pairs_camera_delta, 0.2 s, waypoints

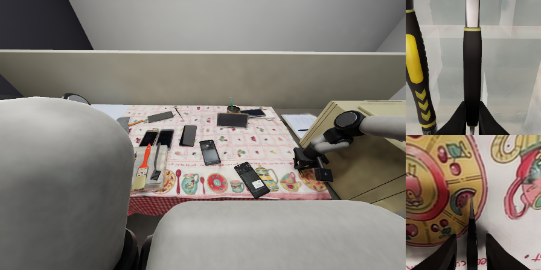R 421 141 565, 0 72 70, -99 -8 9, 24. L -323 102 527, 0 72 70, -100 6 -6, 10. Base. Camera 508, 0 -71 -70

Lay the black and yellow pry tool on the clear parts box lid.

R: position x=-1 y=-1 z=+1 rotation rx=+0.4 ry=-0.2 rz=+0.2 grip=-24 | L: position x=+0 y=+0 z=+0 grip=+22
